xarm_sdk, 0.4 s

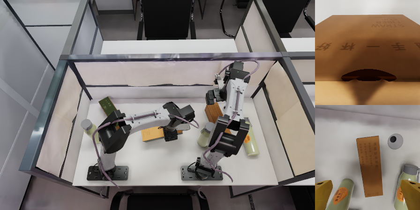R 307 -326 194, 19 0 -98, 11 -99 2, 94. L 198 -70 93, 20 6 -98, -96 -20 -21, 65. Camera -190 -33 992, 51 2 -86, 0 -100 -2
right.set_servo_cartesian([307.0, -326.1, 194.2, 178.7, -11.0, 6.4])
right.set_gripper_position(850)
left.set_servo_cartesian([197.8, -69.8, 93.3, -167.9, 1.3, -78.1])
left.set_gripper_position(592)

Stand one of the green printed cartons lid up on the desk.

right.set_servo_cartesian([305.7, -333.7, 122.1, 180.5, 0.1, 12.2])
left.set_servo_cartesian([230.7, -62.4, 129.2, -158.0, -11.9, -69.3])
left.set_gripper_position(565)
